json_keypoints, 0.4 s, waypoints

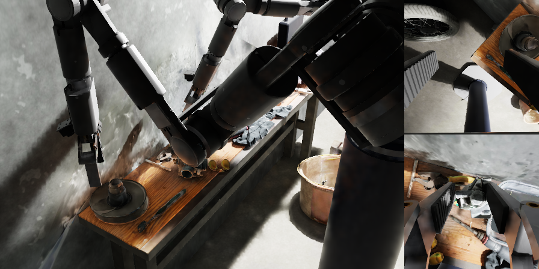R 552 -32 110, 36 13 -92, 25 -97 -3, 38. L 451 416 218, -7 2 -100, 66 -75 -6, 74. Camera -120 886 774, 47 -69 -55, -83 -56 0
{"right": {"points": [508.0, -47.1, 220.6, 544.3, -4.2, 110.8, 558.9, -60.1, 108.9]}, "left": {"points": [459.7, 413.4, 337.6, 482.3, 380.6, 215.1, 420.7, 451.2, 220.8]}}

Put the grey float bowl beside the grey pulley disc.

{"right": {"points": [505.3, 85.2, 207.8, 537.3, 131.6, 101.4, 550.6, 116.6, 100.8]}, "left": {"points": [459.8, 413.5, 337.5, 482.5, 380.9, 214.9, 420.8, 451.4, 220.6]}}
